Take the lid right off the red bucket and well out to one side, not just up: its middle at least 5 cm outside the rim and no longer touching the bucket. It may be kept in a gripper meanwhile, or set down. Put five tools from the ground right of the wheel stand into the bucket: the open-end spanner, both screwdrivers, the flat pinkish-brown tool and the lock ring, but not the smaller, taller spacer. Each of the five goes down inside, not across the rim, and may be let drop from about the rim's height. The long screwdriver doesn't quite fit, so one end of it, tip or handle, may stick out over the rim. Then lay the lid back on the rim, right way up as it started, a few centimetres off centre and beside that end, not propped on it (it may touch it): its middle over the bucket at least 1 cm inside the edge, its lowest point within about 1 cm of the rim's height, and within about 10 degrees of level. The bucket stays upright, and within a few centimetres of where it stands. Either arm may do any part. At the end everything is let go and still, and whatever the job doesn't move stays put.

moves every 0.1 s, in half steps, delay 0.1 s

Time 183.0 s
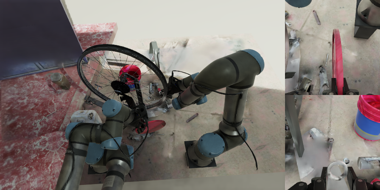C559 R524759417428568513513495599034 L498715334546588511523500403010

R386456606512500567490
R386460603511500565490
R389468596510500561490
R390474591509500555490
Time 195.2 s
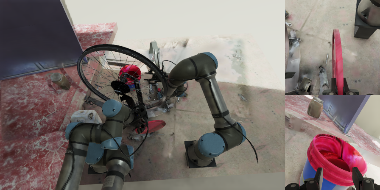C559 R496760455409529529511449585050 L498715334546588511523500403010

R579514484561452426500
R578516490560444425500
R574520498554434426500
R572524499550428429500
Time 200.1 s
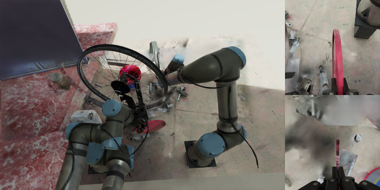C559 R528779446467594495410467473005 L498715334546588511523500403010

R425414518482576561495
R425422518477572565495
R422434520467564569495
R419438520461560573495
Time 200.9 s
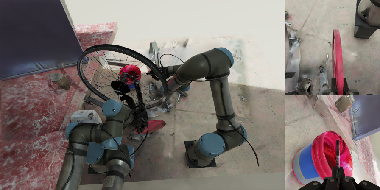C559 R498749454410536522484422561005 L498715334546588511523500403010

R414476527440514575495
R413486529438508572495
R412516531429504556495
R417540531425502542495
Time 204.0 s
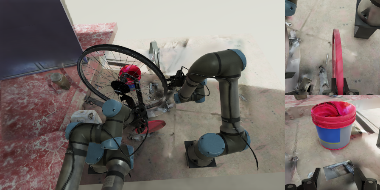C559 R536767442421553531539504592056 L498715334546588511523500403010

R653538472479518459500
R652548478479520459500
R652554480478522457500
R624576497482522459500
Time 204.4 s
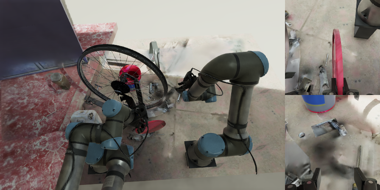C559 R564775437442576530551504586056 L498715334546588511523500403010

R599590509483520461500
R542584522490514475500
R501566523495506489500
R481534515
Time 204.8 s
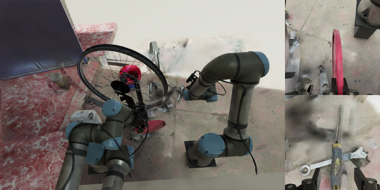C559 R579789439463588528560500580056 L498715334546588511523500403010

R493516507
hold
hold
R481520515
R461540532
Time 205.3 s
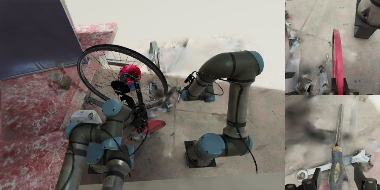C559 R577792441463588528560500580056 L498715334546588511523500403010

R451556539
R456556535
R472550522
R482542513
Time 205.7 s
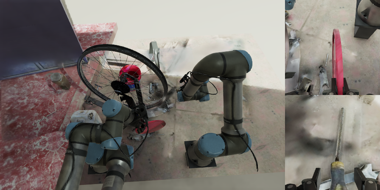C559 R569801447462588528560500580056 L498715334546588511523500403010

R497524502
R498510501
hold
hold
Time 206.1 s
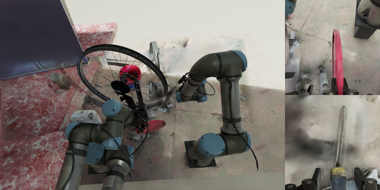C559 R568805448463588528560500580056 L498715334546588511523500403010

hold
R500502500500502500460
R500504500500502500460
R500504500500500500460
R501502497500500500461
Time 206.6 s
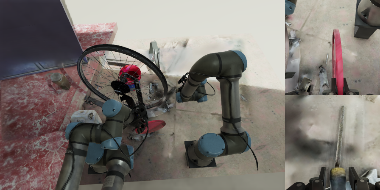C559 R568805448463588529561500579032 L498715334546588511523500403010

R499500498500500500474
R500500500500500500474
R503472498500500500474
R507444495
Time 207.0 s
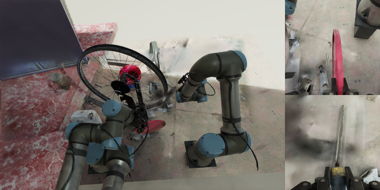C559 R568805448463588528561500579026 L498715334546588511523500403010

R508430494
R507438495
R505464497
R502484499
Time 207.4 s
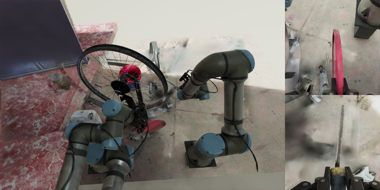C559 R569794447463588528561500579026 L498715334546588511523500403010

hold
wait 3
R491466497503496505490
R481432494507492510490
R453394489516482523490
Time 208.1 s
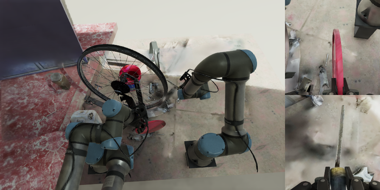C559 R568790446461587529560500580026 L498715334546588511523500403010

R432382486521476534490
R410384489527476542490
R403394497528478544490
R390404506530484550490
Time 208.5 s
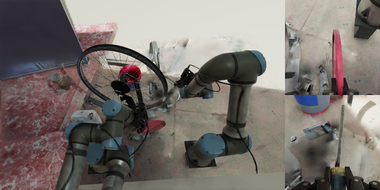C559 R558772445443575532550501587026 L498715334546588511523500403010

R379406511528484554490
R367410519526488559490
R363414524526488559490
R361424531524492559490
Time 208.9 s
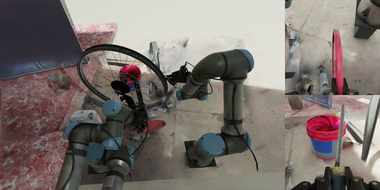C559 R533752447416540537540499592026 L498715334546588511523500403010

R360428533523492557490
R359436539521494556490
R359440542520494554490
R365454544516496547490
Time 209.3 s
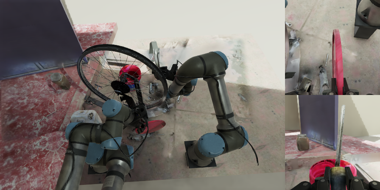C559 R511740453407506536536499593026 L498715334546588511523500403010

R371464545515496543490
R376482546511496534490
R376490546510496529490
R386520540504496512490
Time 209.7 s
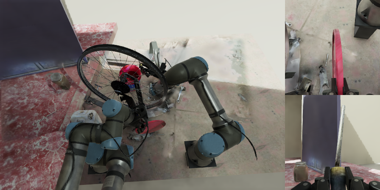C559 R484733462409474532534500594026 L498715334546588511523500403010

R396544533502496499490
R430572522492496478490
R453582513490494471490
R477574506488494469490
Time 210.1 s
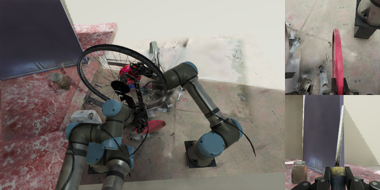C559 R467742468407477530531500595026 L498715334546588511523500403010

R482554505493494476490
R492528503496496488490
R498508501
R501496502
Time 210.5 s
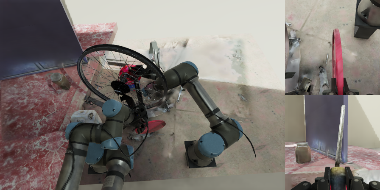C559 R464751468404491528528500596026 L498715334546588511523500403010

hold
hold
hold
R503500501499500498528
R503500501499500498528
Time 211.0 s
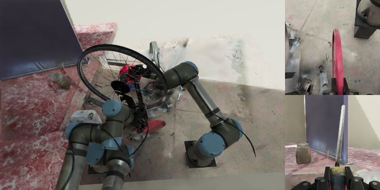C559 R464751469404491527528500596026 L498715334546588511523500403010

R503500501500500500528
R503496501501500502521
R535500488502500499507
R565508475501500494500
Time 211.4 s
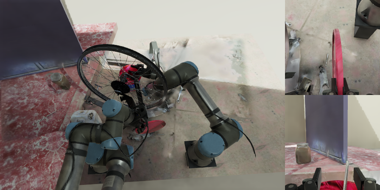C559 R465751468404491527528500596054 L498715334546588511523500403010

R599512453509502482500
R607510443515502473500
R618514438522498461500
R617516441523494455500
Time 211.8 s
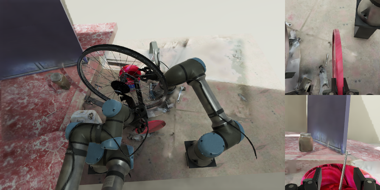C559 R482754460404502528528491596054 L498715334546588511523500403010

R621518450525490449500
R622518459526486446500
R626520474523480442500
R624522482522476441500
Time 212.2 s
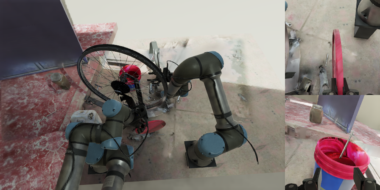C559 R501758452406525525517472594054 L498715334546588511523500403010

R630526495520468438500
R639530501519462436500
R649532511515450434500
R653536518511442434500
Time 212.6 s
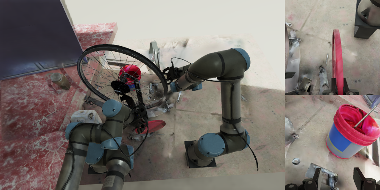C559 R525763450419558513486460590054 L498715334546588511523500403010

R652542526504434439500
R651546529499430442500
R645558526492426450500
R642570523485422454500
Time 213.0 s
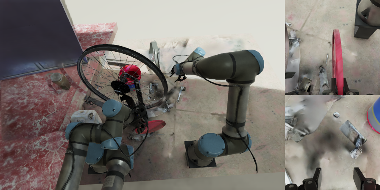C559 R556772455453587485433475570054 L498715334546588511523500403010

R614586499481432465500
R588594483479444473500
R539584466488470486500
R509566464494486495500
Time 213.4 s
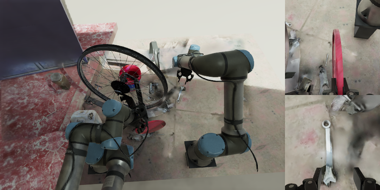C559 R576788455483591462408499538054 L498715334546588511523500403010

R492532474
R495512489
hold
hold
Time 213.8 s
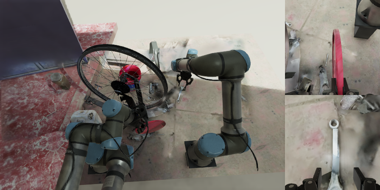C559 R576794451485591460406500535054 L498715334546588511523500403010

R491520477
R485538454
R482554442500502500500
R485552450
R490546468
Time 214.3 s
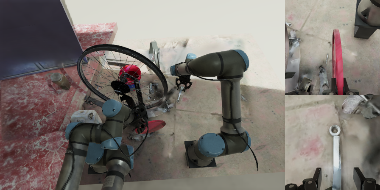C559 R574800444485591460407500536054 L498715334546588511523500403010

R495540479
R497524492
R499510496
hold
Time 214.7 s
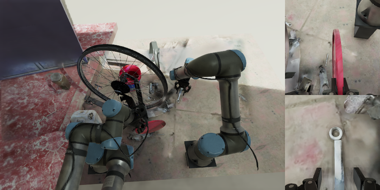C559 R573807440485591460407500536054 L498715334546588511523500403010

hold
hold
R499500498500502500460
R499500498500502500460
R500500500500500500460
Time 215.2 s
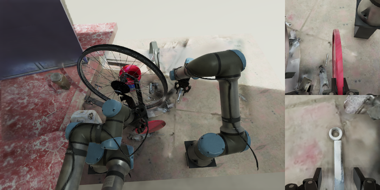C559 R573807440485590460407500536045 L498715334546588511523500403010

R501500502500500500463
R501500502500500500479
R500500500500500500483
R502472503500500500483
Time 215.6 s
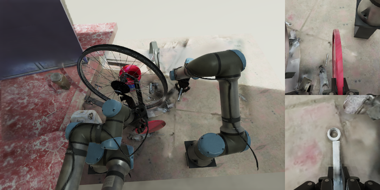C559 R573807440485590460407500536017 L498715334546588511523500403010

R503444508500500500483
R504428512
R504436512
R503462508
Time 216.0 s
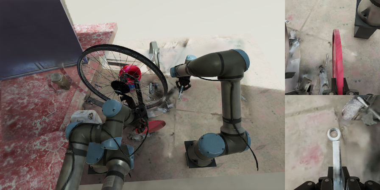C559 R573798441485590460407500537017 L498715334546588511523500403010

R502482503
hold
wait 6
R491468501504506502490
R481434504505512504490
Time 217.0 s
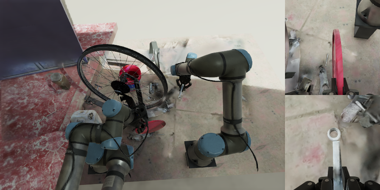C559 R573794441485590460407500537017 L498715334546588511523500403010

R447396508509534513490
R421382509509550520490
R393380511509566530490
R385388514506568537490
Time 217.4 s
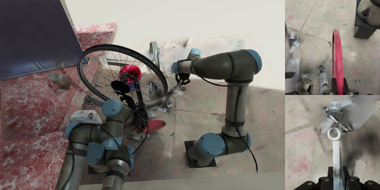C559 R563776443468590471418490557017 L498715334546588511523500403010

R372400515500572546490
R368404516495570552490
R362410518488566560490
R362412518484558565490
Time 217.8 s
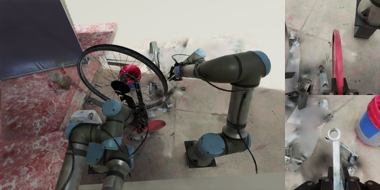C559 R540757446435576493457471586017 L498715334546588511523500403010

R366424520479548568490
R370432519477542569490
R382448519478530564490
R389452518480524560490
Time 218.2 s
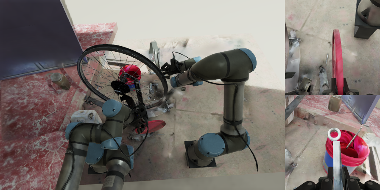C559 R516743450410542511498473596017 L498715334546588511523500403010

R397462520481516554490
R405466522482514551490
R401474525481508550490
R394476529479508554490
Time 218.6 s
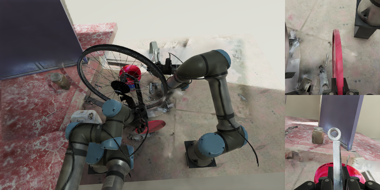C559 R498735454402510518517486598017 L498715334546588511523500403010

R380490534478504552490
R375498538478502549490
R387534534479500526490
R404564527480498509490
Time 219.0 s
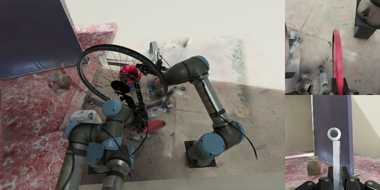C559 R477733461404482522521505598017 L498715334546588511523500403010

R438590516481498486490
R460596508485496479490
R482584503489496476490
R483568500492496481490
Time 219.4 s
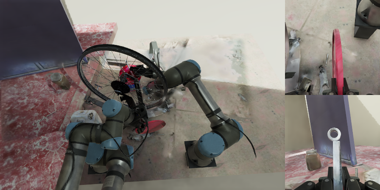C559 R466745464403489523521514597017 L498715334546588511523500403010

R490540500493498490490
R493520497
R499506498
R499504498
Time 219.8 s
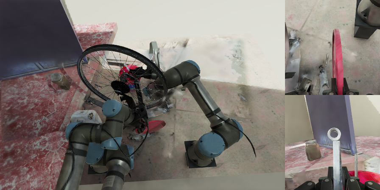C559 R465754464402497521521516596017 L498715334546588511523500403010

hold
hold
R499504498
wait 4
R500500500500500500538
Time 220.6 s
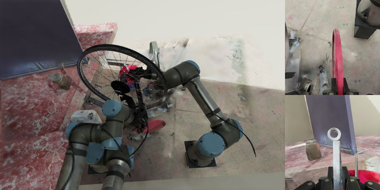C559 R464754464402498521520517596017 L498715334546588511523500403010

R502500499500500500538
R502500499500500500538
R503500498500500500529
R534498489502500499515
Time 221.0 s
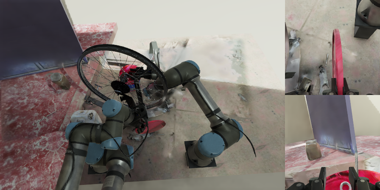C559 R465754464402498521520517596039 L498715334546588511523500403010

R566496479
R597486457507500493500
R604478440509500489500
R609466418510498483500
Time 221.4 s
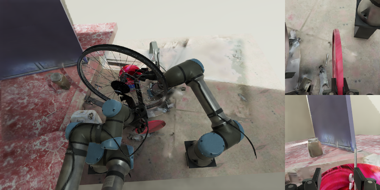C559 R474754460402499521520515597054 L498715334546588511523500403010

R607462412509496482500
R604454401510494479500
R604452394509494477500
R599446386507492475500
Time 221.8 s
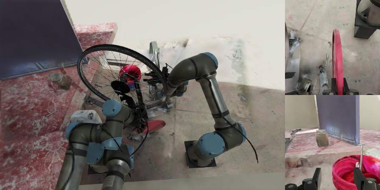C559 R496747442402511518519506598054 L498715334546588511523500403010

R595444384506490474500
R588442381507488471500
R586442378507488471500
R577444379505488472500
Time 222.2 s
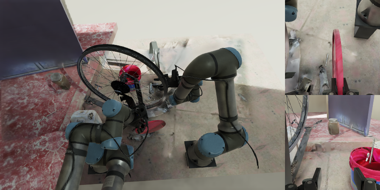C559 R513737420405527512513500599054 L498715334546588511523500403010

R570446383505488475500
R559450391503488476500
R552452396504488478500
R542456406502490479500
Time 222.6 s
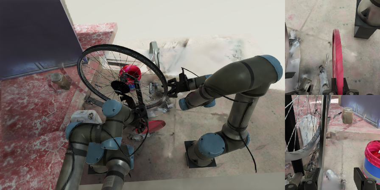C559 R525728399409542506504496600054 L498715334546588511523500403010

R538460411502490482500
R531462411501490480500
R530462409501488480500
R523462406501488480500
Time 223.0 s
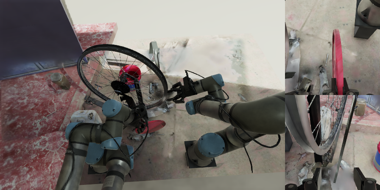C559 R531720382415553500497496600054 L498715334546588511523500403010

R522464405501486480500
R512466402501486480500
R507466398501486480500
R493472398499486481500
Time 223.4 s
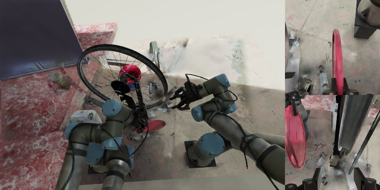C559 R535714364423564493488497599054 L498715334546588511523500403010

R484480397498484480500
R468500408499486481500
R458514417499488484500
R450538445499494491500
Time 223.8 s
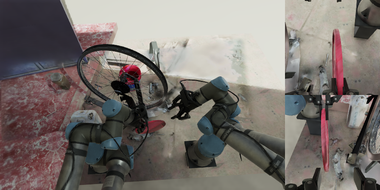C559 R531711346432572486479499598054 L498715334546588511523500403010

R448548463499496496500
R454554483
R459548487
R477530494
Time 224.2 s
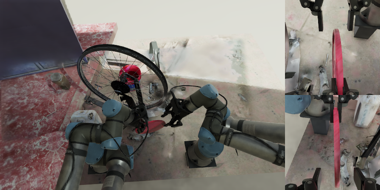C559 R522719340435574484476500597054 L498715334546588511523500403010

R491514497
hold
hold
hold
R500500500500500500460
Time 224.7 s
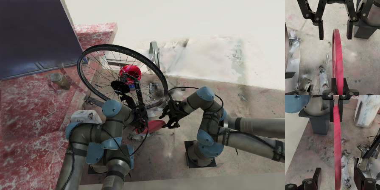C559 R519722339435574484476500597054 L498715334546588511523500403010

R500500500500500500460
R500500500500500500460
R500500500500500500463
R500500500500500500479
